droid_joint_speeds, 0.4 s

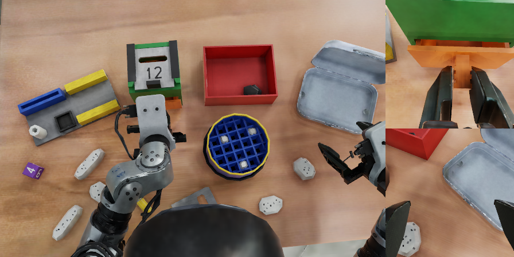R joints -7 -21 -42 -30 -15 51 82, 239 -270 92, 72 34 -60, 42 -91 -2, 82. L joints -27 16 -19 -24 -61 54 63, 316 77 42, 77 1 -64, 4 -100 3, 15. Camera 113 16 689, 25 -1 -97, -4 -100 0

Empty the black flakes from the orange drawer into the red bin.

[0.00, 0.00, 0.00, 0.00, 0.00, 0.00, 0.00, 0.00, -0.04, 0.00, 0.00, 0.05, 0.02, -0.02, -0.02, 1.00]
